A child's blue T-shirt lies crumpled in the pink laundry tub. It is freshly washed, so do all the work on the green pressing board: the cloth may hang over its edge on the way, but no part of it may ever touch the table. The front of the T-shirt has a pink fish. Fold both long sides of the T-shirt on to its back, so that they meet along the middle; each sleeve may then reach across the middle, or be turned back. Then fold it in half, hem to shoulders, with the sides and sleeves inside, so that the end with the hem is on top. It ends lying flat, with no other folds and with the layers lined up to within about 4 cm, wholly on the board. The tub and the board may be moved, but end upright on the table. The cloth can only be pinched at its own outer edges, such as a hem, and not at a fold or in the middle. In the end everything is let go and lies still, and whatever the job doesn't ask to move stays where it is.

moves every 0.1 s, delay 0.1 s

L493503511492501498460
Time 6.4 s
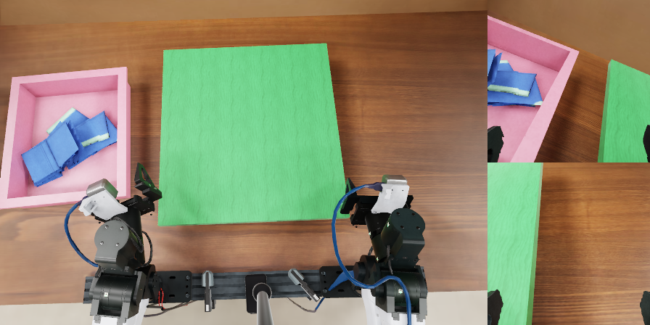C572 R569694304501545589600503497093 L433682305477521595591470529092

L486507521484501496460
L484507529479503494461
L488497533481507494479
L489492535483509494490
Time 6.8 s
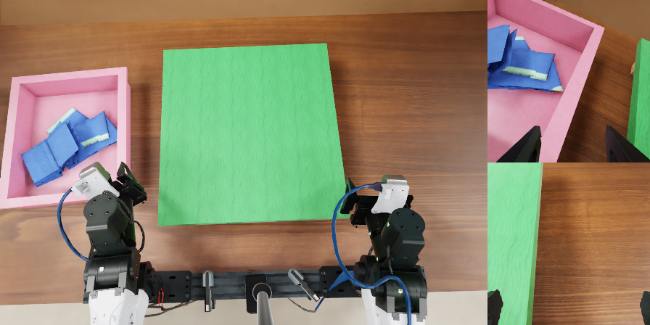C572 R569694304501545589600503497093 L427688310474543586588473540037

L487491536483508494500
L486493536483508495500
L484493536483507495500
L482493537483506496500
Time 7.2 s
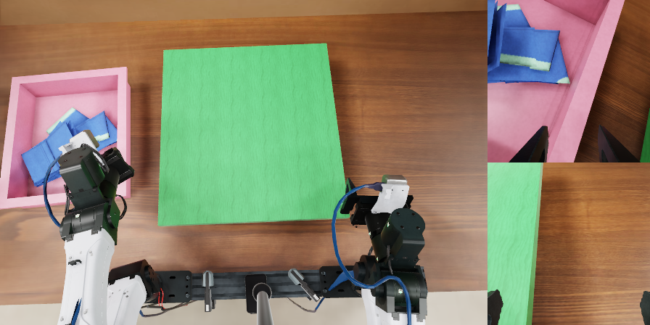C572 R569694304501545589600503497093 L422691320483568571587476543032

L480493537483506496500
L478494537483505496500
L476494538484504497500
L476495538484504497500
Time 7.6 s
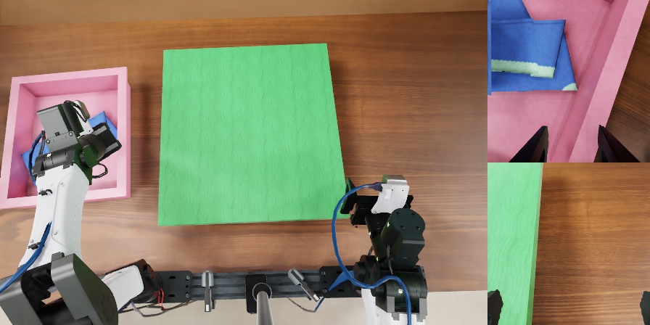C572 R569694304501545589600503497093 L416693330492586550587481546032

L476497538483504496500
L477504535485504497500
L480511531489503498500
L486508519494502499500
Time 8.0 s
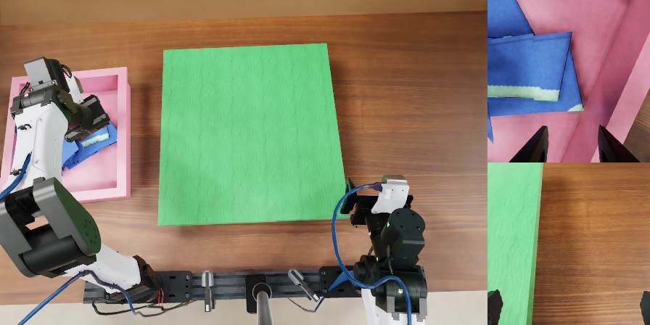C572 R569694304501545589600503497093 L410696341499596529587486547032

L491510511
L493510507500501502500
L494512506
L496516503
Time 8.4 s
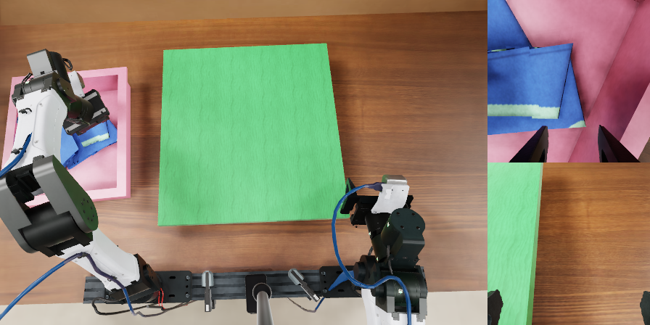C572 R569694304501545589600503497093 L408699344501597525588487546032

L498517500
L499516499
L500515499
L500513499
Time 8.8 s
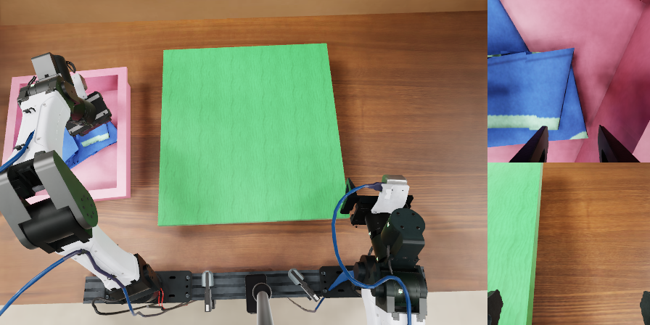C572 R569694304501545589600503497093 L408703345500597526588487546032

L499513499
L499513499
L499510499
L498508498
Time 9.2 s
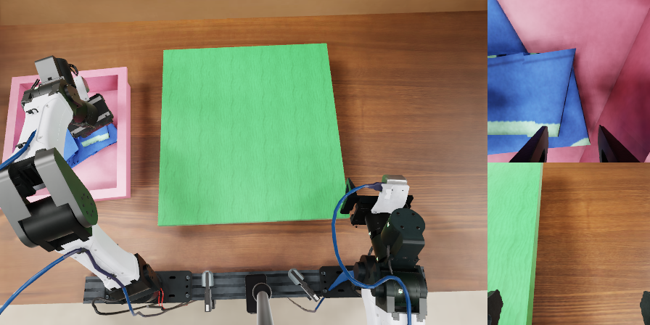C572 R569694304501545589600503497093 L408706345501597526588487546032

L498505499
L498505499
L498505499
L498505499
L498505499
L499503499
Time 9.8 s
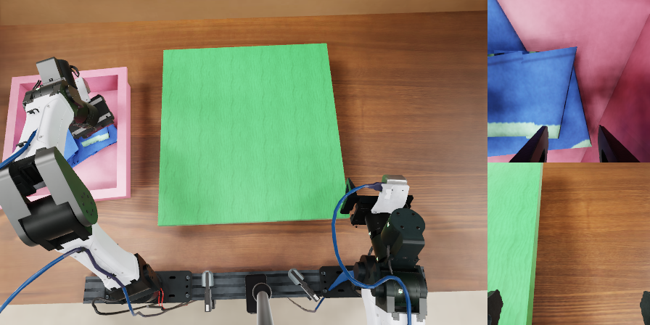C572 R569694304501545589600503497093 L408707345501597525588487546032

hold
hold
hold
hold
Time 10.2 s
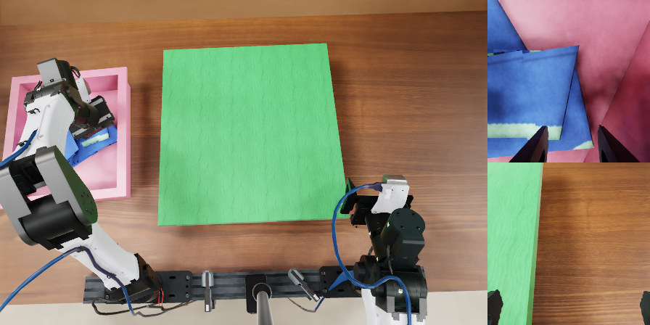C572 R569694304501545589600503497093 L408708345500597525588488546032

L515500501
L530500502
L535498502
L541494502
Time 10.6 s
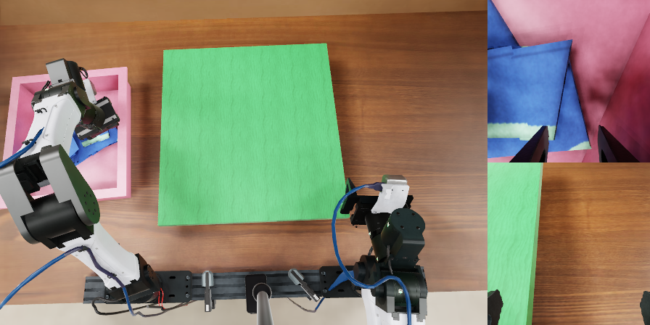C572 R569694304501545589600503497093 L410709345497597523589492545032

L554495502501499495500
L556496502501500493500
L560498501500500491500
L557498500500500491500
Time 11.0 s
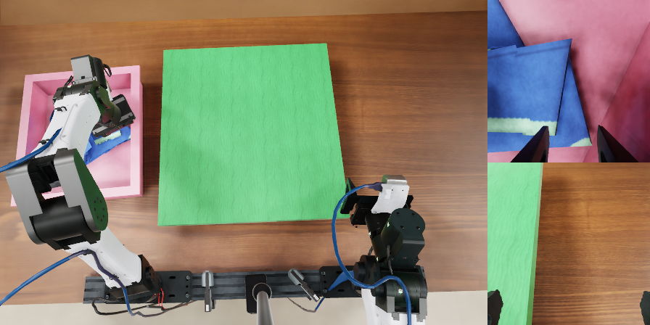C572 R569694304501545589600503497093 L420708346492597524589496546031

L555498499501500492500
L545498498500500492500
L540499497500500492500
L537499497500500492500
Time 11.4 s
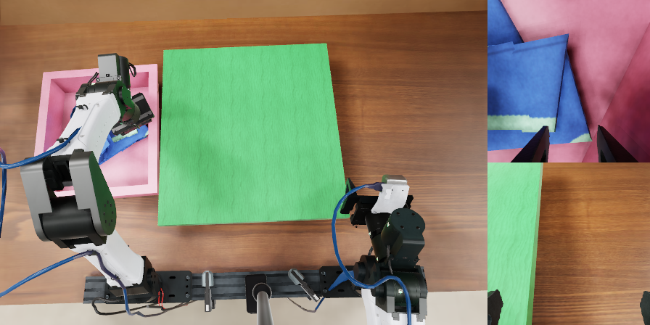C572 R569694304501545589600503497093 L430708347492597524589495546031

L538499497500500492500
L542499497500501491500
L544500498500503489500
L545501498499503488500
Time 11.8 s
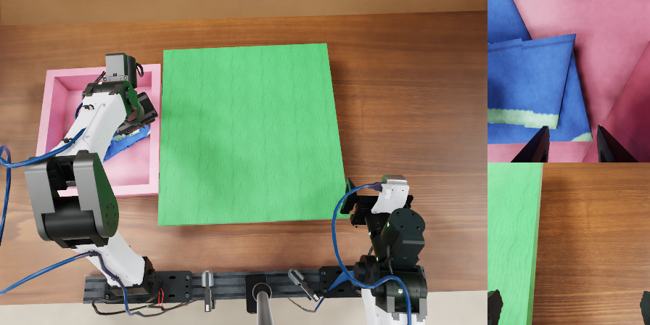C572 R569694304501545589600503497093 L431707347488596524587499549031

L545501497499504487500
L547502498499504487500
L551502498499505486500
L551502498499506485500
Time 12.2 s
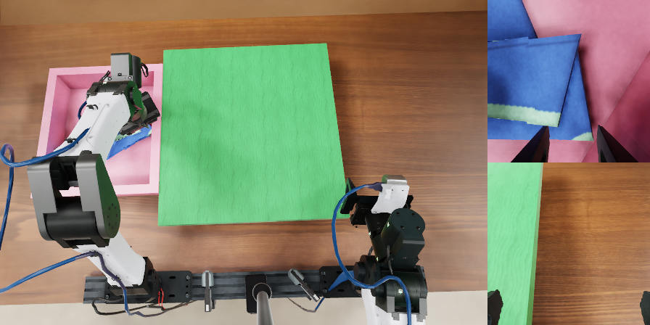C572 R569694304501545589600503497093 L431707347484596524586501551031

L551503498499507484500
L551503498499507482500
L551503498499507482500
L551503498499507482500
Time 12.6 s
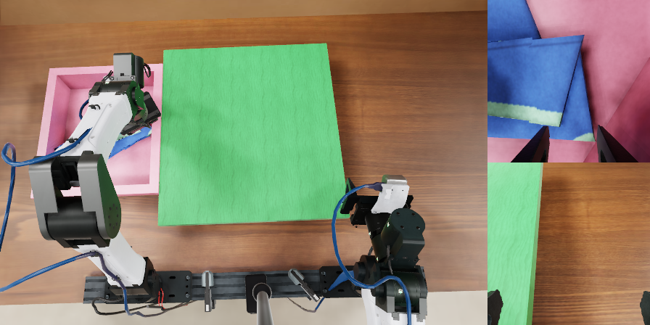C572 R569694304501545589600503497093 L431707347482595524585503552031

L551503498499508482500
L551503498499508482500
L551503498499508482500
L551503498499508482500
L537499499499508482500
L522496499499507482500
L511493500499507482500
L498489506500503484500
L484485513502499488500
L482485516503497492500
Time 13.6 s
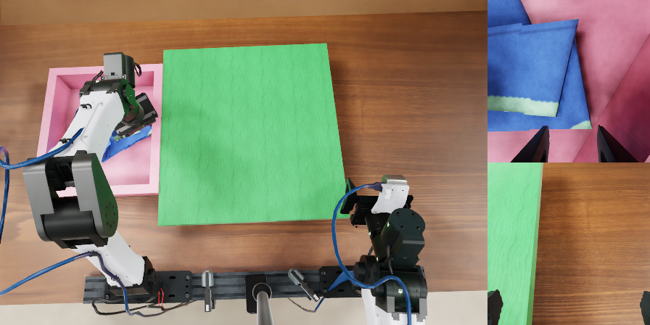C572 R569694304501545589600503497093 L431706346494598521586494550031

L479487521502491494500
L479487526501485494500
L474488532502480494500
L471487532502475494500
